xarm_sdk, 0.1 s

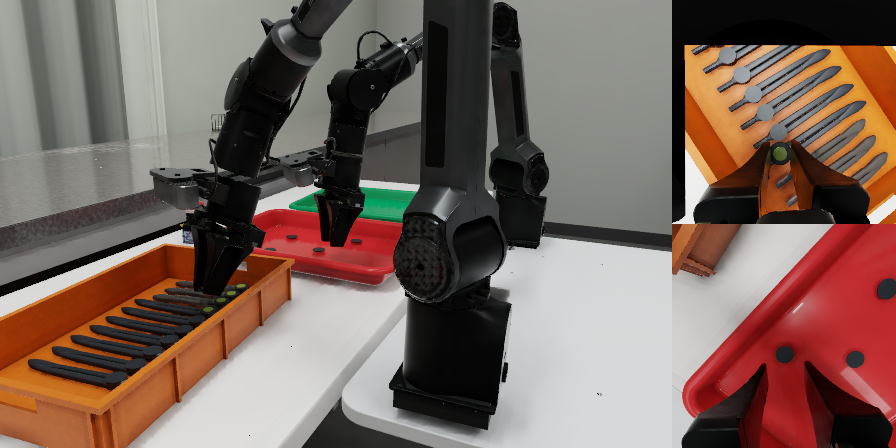R 236 24 57, 10 10 -99, 70 -71 0, 31. L 292 259 58, 17 31 -93, 88 -48 0, 20. Camera -89 745 293, 39 -88 -27, -91 -41 0
right.set_servo_cartesian([235.8, 24.4, 57.4, 179.9, -8.2, 44.7])
right.set_gripper_position(263)
left.set_servo_cartesian([291.6, 259.3, 57.7, 179.9, -21.0, 61.3])
left.set_gripper_position(168)

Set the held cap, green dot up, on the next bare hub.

right.set_servo_cartesian([235.9, 24.6, 48.6, 179.8, -8.2, 45.0])
right.set_gripper_position(262)
left.set_servo_cartesian([294.4, 264.7, 52.1, 180.0, -21.1, 61.6])
left.set_gripper_position(124)
